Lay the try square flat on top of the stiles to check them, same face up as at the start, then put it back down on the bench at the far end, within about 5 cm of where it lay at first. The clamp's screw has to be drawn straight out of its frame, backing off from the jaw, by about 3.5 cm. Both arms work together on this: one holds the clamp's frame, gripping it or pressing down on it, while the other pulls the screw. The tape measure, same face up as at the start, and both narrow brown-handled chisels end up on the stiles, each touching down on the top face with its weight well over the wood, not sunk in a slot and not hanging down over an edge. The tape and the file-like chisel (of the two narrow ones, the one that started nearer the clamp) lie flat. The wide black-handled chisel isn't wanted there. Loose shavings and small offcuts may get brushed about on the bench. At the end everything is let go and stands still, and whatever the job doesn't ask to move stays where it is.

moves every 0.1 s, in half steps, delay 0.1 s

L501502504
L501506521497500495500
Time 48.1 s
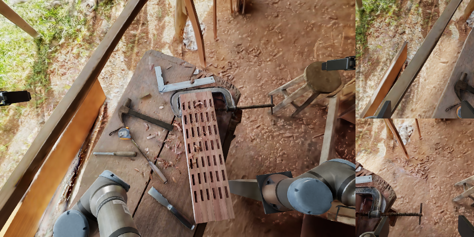C572 R617619335493588548599502511088 L387619306492587548599501514088

L503514544494500490500
L506526576488500484500
L513540611482500481500
L530560649477498477500
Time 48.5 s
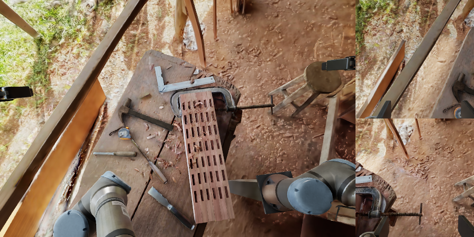C572 R617619335493588548599502511088 L387620311496589546599498514088

L552586684473498476500
L585618714467498477500
L576600672474498482500
L609626685471498486500
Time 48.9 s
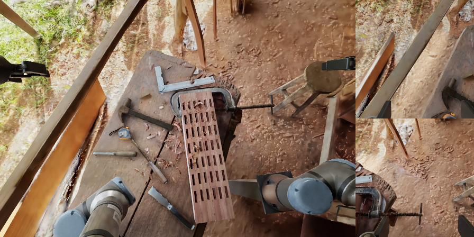C572 R617619335493588548599502511088 L392629331504593536598489515088

L647654691468496489500
L625630652475498493500
L666662661472498497500
L630624616480498499500
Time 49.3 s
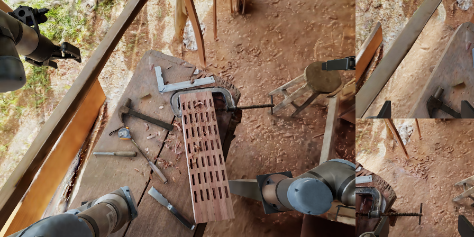C572 R617619335493588548599502511088 L406645352509596525597486517088

L672660623475498501500
L635624591481498501500
L681662597478498504500
L641626569484498504500
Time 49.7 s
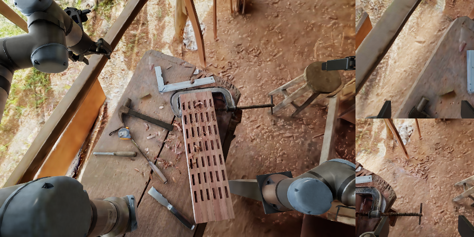C572 R617619335493588548599502511088 L424662366509598515597488520088

L683662568481498507500
L712688560481498509500
L677656544485498508500
L692670533485498510500
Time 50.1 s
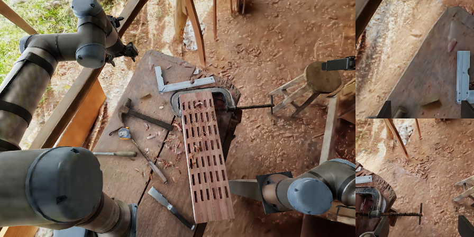C572 R617619335493588548599502511088 L444681375507599508597492521088

L684666519487500511500
L672656509489500511500
L640628503491500510500
L596588499494500507500
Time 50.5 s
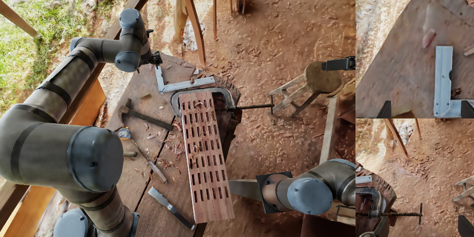C572 R617619335493588548599502511088 L466700378502600502598497522088

L556552499
L530528498
L515514500
L508506500
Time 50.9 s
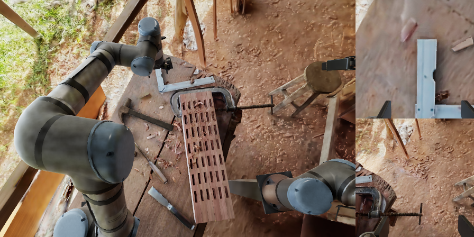C572 R617619335493588548599502511088 L475708378500600500598500522088

L504502501
hold
hold
hold
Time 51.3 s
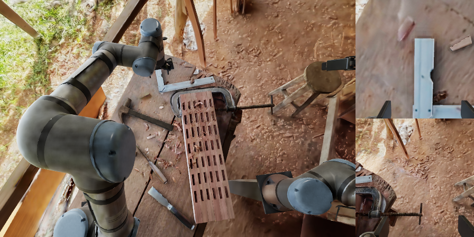C572 R617619335493588548599502511088 L476709378500600500598500522088

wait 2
L498508499500500500472
L498518499500500500472
L501526498500502500472
L501534496
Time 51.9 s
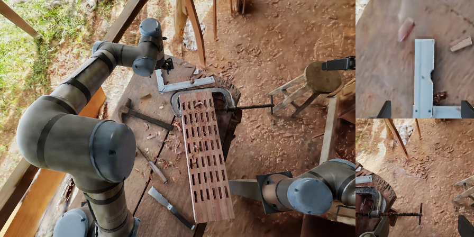C572 R617619335493588548599502511088 L476710378500600500598500522083

L501536496500502500482
L501534496
L501530496
L501528496
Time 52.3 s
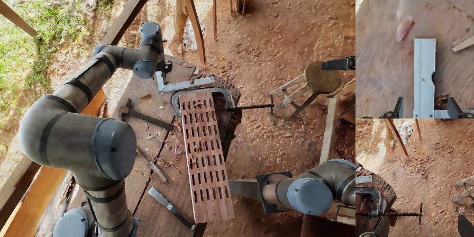C572 R617619335493588548599502511088 L476713378500600500598500521060

L501526496
L501524496
L501522496
L501520496
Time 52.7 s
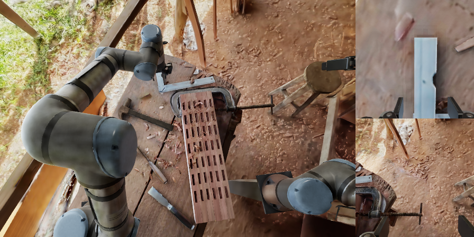C572 R617619335493588548599502511088 L476716378500600500598500521060

L503520497
L503518497
L503518497
L503516497498502499500
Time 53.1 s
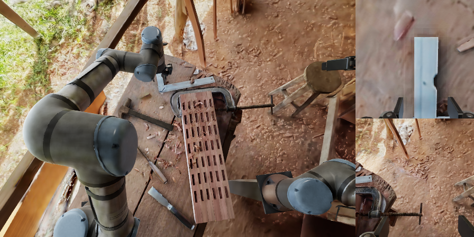C572 R617619335493588548599502511088 L476718378500600500598500521060

L501514496
L501514496
L501512498
L501512498
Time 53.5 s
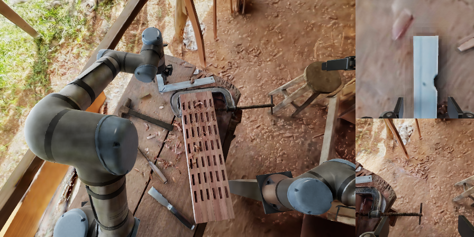C572 R617619335493588548599502511088 L476719377500600500598500520060

L501512498
L501512498
L501512498
L501512496
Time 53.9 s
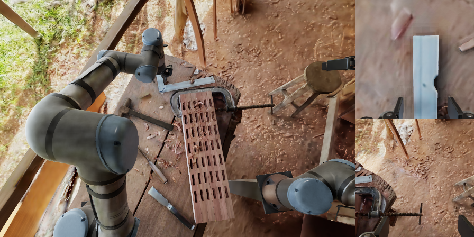C572 R617619335493588548599502511088 L476720377500600500598500520060

L501512496
L501512496
L501510498
L501508498
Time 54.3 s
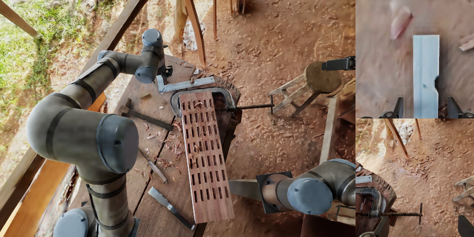C572 R617619335493588548599502511088 L476721377500600500598500520060

L501508498
L501506498
L501506498
L501504498
hold
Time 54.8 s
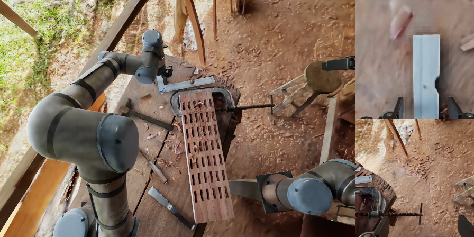C572 R617619335493588548599502511088 L476722377500600500598500520060

hold
hold
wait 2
L502498501502502501460
L502498501502502501460
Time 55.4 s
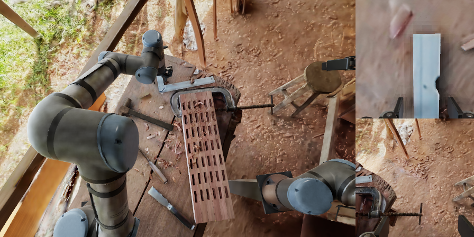C572 R617619335493588548599502511088 L476722377500600500598500520060

L500498500502502501460
hold
L500498500500500500460
L500496500500500500465
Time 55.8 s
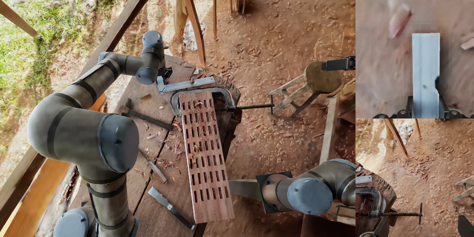C572 R617619335493588548599502511088 L476722377500600500598500519034

L500498500500500500468
L500498500500500500468
L500498500500500500468
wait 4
L499488502
L501476502
L499466502
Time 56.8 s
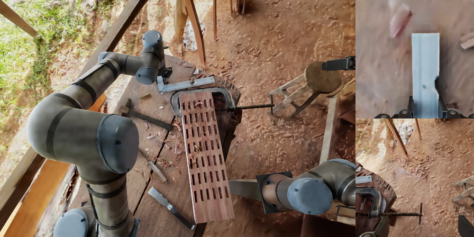C572 R617619335493588548599502511088 L476722377500600500598500519032

L499458502
L500454500
L500452500
L500452500
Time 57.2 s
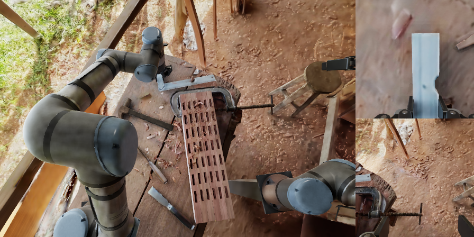C572 R617619335493588548599502511088 L476717377500600500598500519032

L500450500
L500450500
L500450500
L500450500
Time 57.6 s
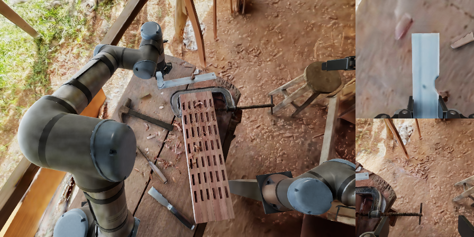C572 R617619335493588548599502511088 L476711377500600500598500519032

L501450498
L501452498
L503452497
L504452493
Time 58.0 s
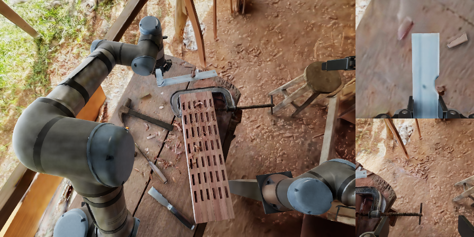C572 R617619335493588548599502511088 L476705377500600500598500519032

L505452489
L506452487
L506454487
L508454488
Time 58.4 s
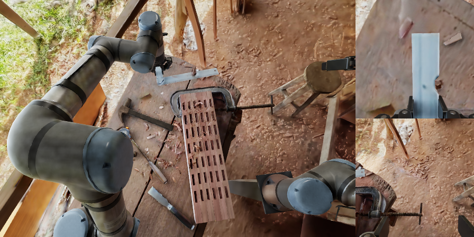C572 R617619335493588548599502511088 L477700376500600500598500519032

L505466489
L504476493
L503488497
L501494498
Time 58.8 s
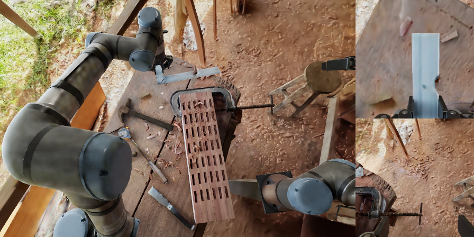C572 R617619335493588548599502511088 L477695374500600500598500519032

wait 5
L502500499
L510500492500496500490
L521500483500492500490
L537498471500486500490
L551498458500482500490
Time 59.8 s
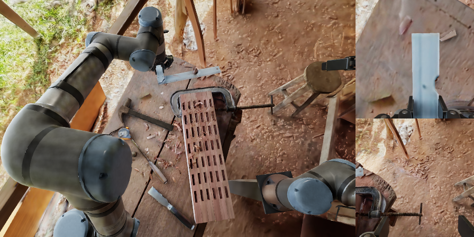C572 R617619335493588548599502511088 L478694374500600500598500521032

L565498445500476500490
L578496432500470500490
L588496418500466500490
L598496404500460500490
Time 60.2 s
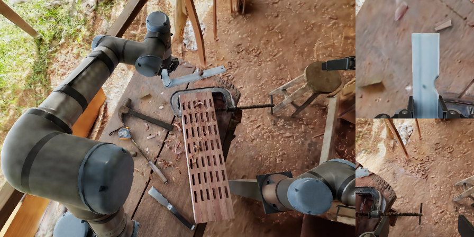C572 R617619335493588548599502511088 L486694368500600500595500530032

L606496392500456500490
L610496378500452500490
L613496367500450500490
L613496357500446500490
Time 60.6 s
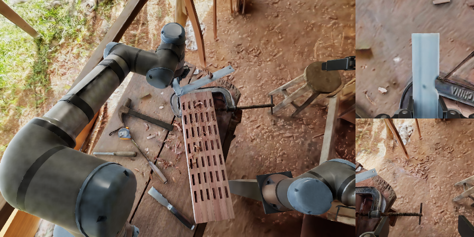C572 R617619335493588548599502511088 L498693355500600500589500546032

L612496346500444500490
L610496339500442500490
L604498329500440500490
L600498324500440500490
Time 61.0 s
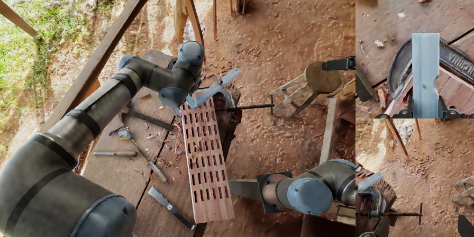C572 R617619335493588548599502511088 L512693337500600500576500565032

L590500319500438500490
L583500315500438500490
L575502315500438500490
L565502315500438500490
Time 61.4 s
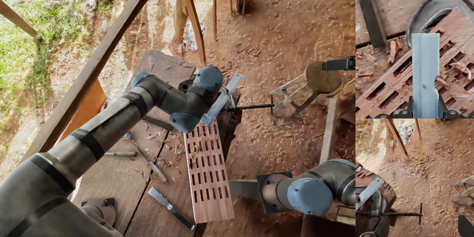C572 R617619335493588548599502511088 L523692316500600500556500583032

L556504316500440500490
L547506320500440500490
L537506324500442500490
L529506332500444500490
